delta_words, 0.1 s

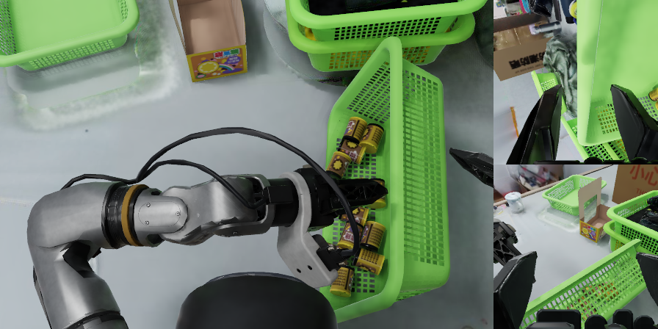R 212 495 246, -73 34 59, 64 3 77, 78. L 115 602 214, 88 42 20, -44 90 6, 37. Camera 862, -3 92 39, 100 3 0

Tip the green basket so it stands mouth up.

R right 0 tipaway 0 open 1 L right 6 down 3 away 2 open 1
